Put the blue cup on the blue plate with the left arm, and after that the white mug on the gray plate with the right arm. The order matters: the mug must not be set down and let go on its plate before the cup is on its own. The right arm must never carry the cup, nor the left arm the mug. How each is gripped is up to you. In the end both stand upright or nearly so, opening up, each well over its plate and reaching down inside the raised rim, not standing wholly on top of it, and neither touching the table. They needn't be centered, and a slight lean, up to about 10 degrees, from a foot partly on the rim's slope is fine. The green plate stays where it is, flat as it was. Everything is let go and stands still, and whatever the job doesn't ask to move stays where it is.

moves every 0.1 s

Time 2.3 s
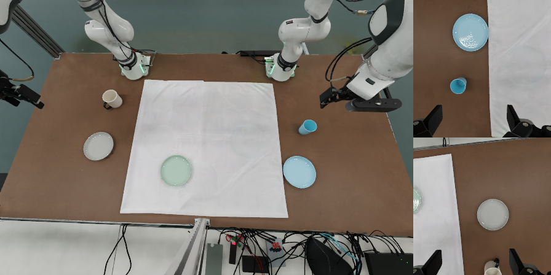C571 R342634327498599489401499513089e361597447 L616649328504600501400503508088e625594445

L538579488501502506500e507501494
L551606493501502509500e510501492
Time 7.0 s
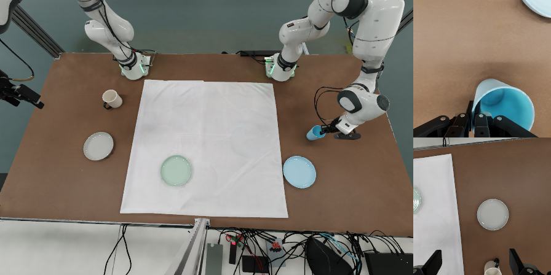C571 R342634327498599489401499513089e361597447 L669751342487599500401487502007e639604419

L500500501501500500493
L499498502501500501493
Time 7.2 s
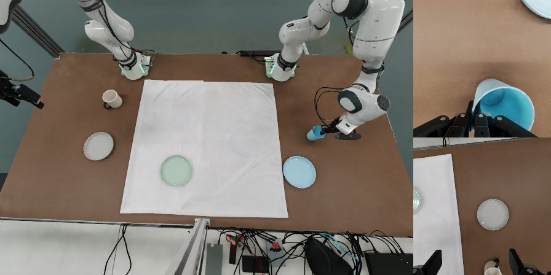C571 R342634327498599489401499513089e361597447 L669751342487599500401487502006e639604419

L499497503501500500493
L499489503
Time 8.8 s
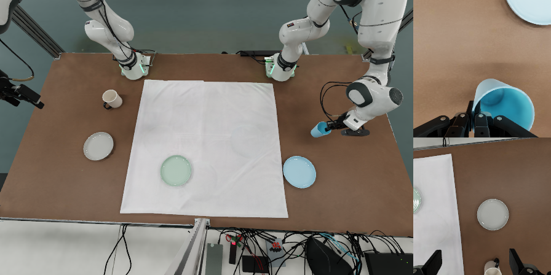C571 R342634327498599489401499513089e361597447 L669738343487599501401487501006e637600428

hold
L501502498
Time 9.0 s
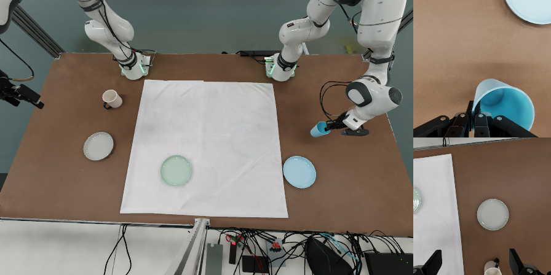C571 R342634327498599489401499513089e361597447 L668738343487599501401487502006e637599428

L502502498
L502502498
L502502498
L502502497
L502502497
L502502497
L502502497
L496501487
L491501476
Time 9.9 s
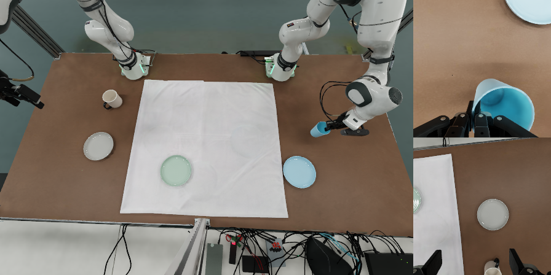C571 R342634327498599489401499513089e361597447 L668738342487599501401487502006e637600428

L485501463
L480501454
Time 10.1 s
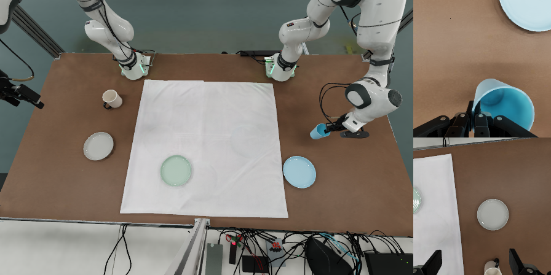C571 R342634327498599489401499513089e361597447 L666737338488599500401488502006e636600426

L478502450
L477503450
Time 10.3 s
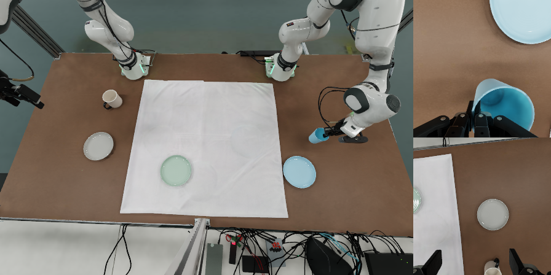C571 R342634327498599489401499513089e361597447 L663737333488599499401488502006e636601424

L478504450
L479504451
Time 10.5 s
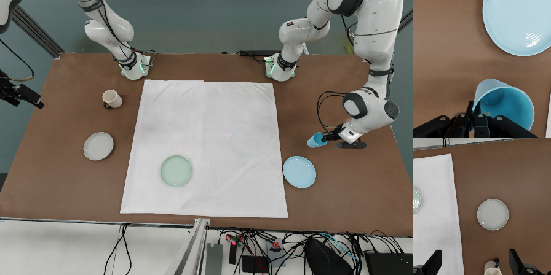C571 R342634327498599489401499513089e361597447 L659737324488599500401488502006e635604419

L479504451
L479503450
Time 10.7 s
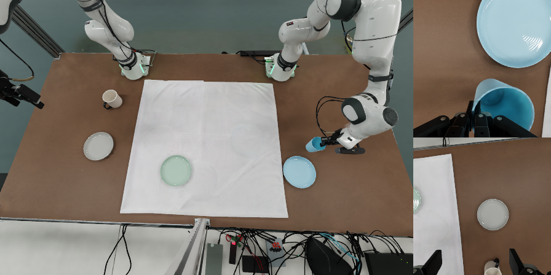C571 R342634327498599489401499513089e361597447 L656737318488599500401488502006e635606415

L478503450
L478504450
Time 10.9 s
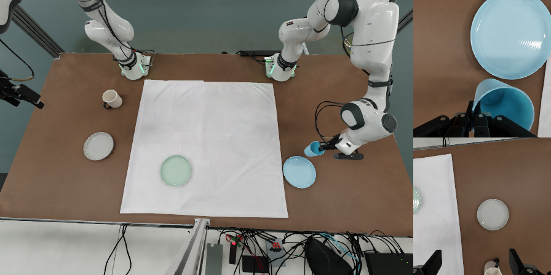C571 R342634327498599489401499513089e361597447 L652737311488599500401488502006e634609411

L478505450
L478506451
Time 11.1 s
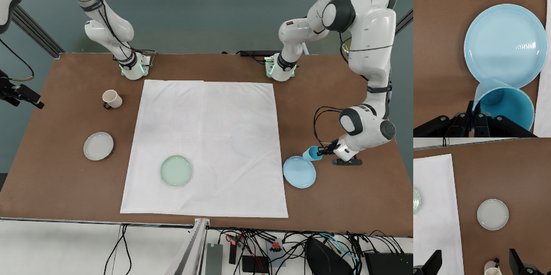C571 R342634327498599489401499513089e361597447 L649738305488599500401488502006e633612407

L479509451
L479512451
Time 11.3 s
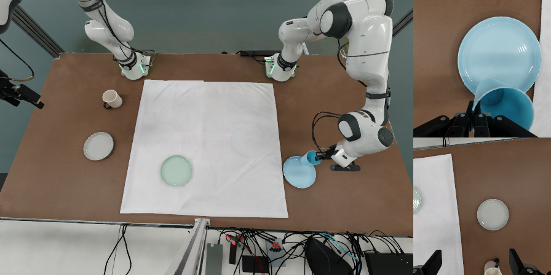C571 R342634327498599489401499513089e361597447 L646738300488599500401488502006e632615404

L481520454
L482526456
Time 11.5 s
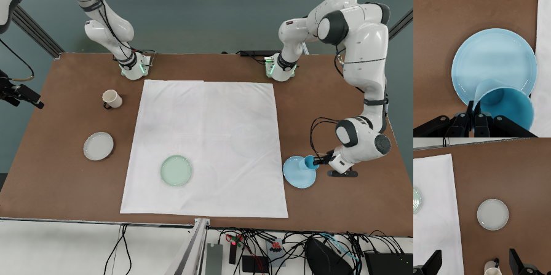C571 R342634327498599489401499513089e361597447 L642740292488599500401488502006e631620399

L486529465
L490528474
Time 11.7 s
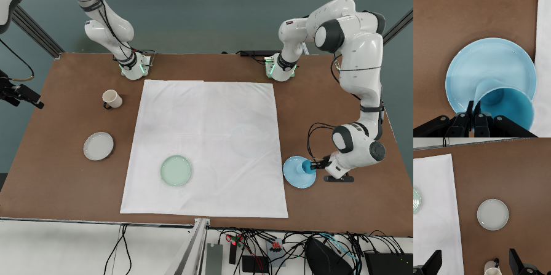C571 R342634327498599489401499513089e361597447 L640744289488599500401488502006e631624395

L494522483
L497516489
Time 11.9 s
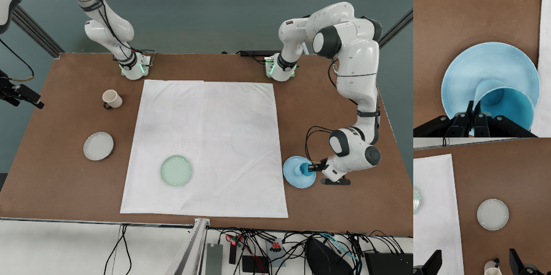C571 R342634327498599489401499513089e361597447 L639748286488599500401488502006e631628392

L498509493
L498505495
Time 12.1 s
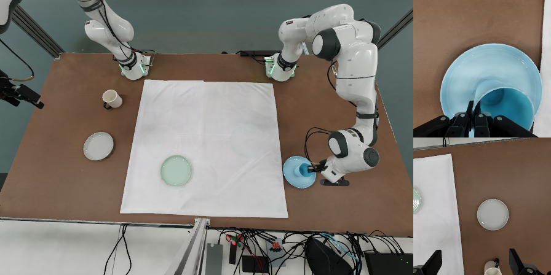C571 R342634327498599489401499513089e361597447 L639750285488599501401488502006e631630391

L498503496
L498504497
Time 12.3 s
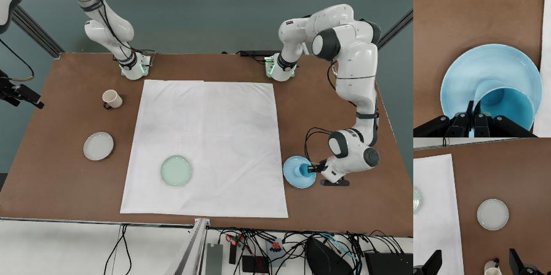C571 R342634327498599489401499513089e361597447 L639750285488599501401488502006e631630391

L498503496500499502529
L498503496500499502529
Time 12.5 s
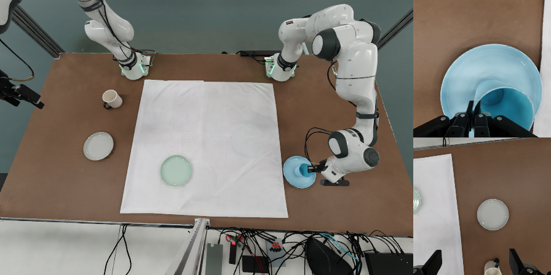C571 R342634327498599489401499513089e361597447 L639750285488599501401488502011e631630391

L498502496500499502529
L498500497500500502519
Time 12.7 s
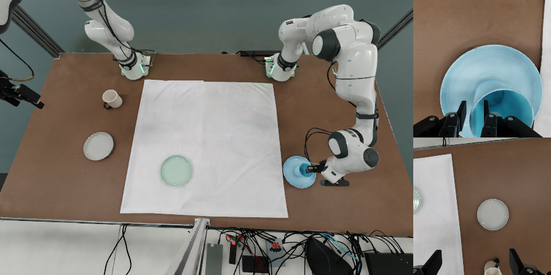C571 R342634327498599489401499513089e361597447 L639750285488599500401488502032e631630391

L499493498500500502507
L500487499
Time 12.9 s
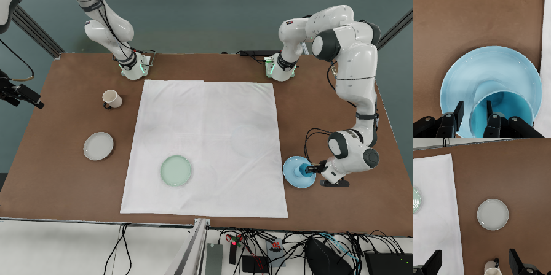C571 R342634327498599489401499513089e361597447 L639750284488599500401488502035e631630391

L501476500
L502466501
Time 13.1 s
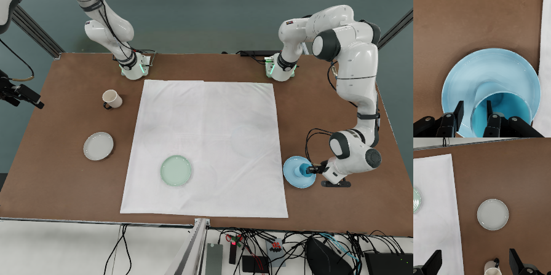C571 R342634327498599489401499513089e361597447 L639748283488599500401488502035e631630391

L504452503501500501540
L506442505501500501540
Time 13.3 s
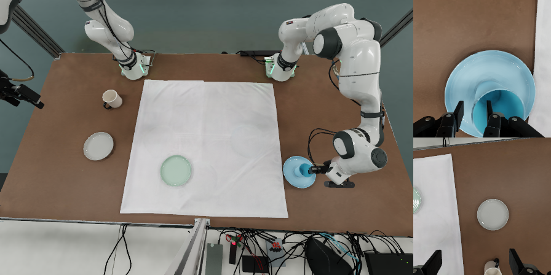C571 R342634327498599489401499513089e361597447 L640742283488599500401488502041e631628392

L505453506501500501540
L504469507501500501540
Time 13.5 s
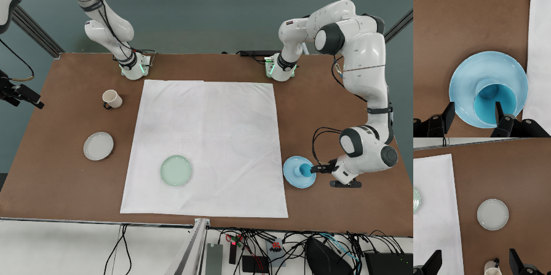C571 R342634327498599489401499513089e361597447 L640735282487599500401487502065e632626394

L502486508501500500529
L501497507501500500517
